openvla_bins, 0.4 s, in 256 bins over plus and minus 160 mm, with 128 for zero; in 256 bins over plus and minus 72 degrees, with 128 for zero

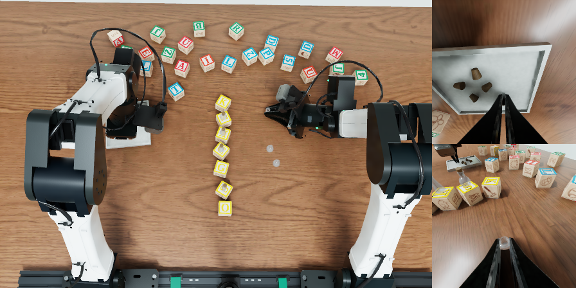R 138 -81 949, -86 -13 49, 32 -88 34, 14. L -232 -35 922, -22 35 91, 4 94 -35, 7. Camera 877, 2 -34 -94

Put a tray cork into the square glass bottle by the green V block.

128 127 124 128 128 128 27 128 124 117 128 128 128 13
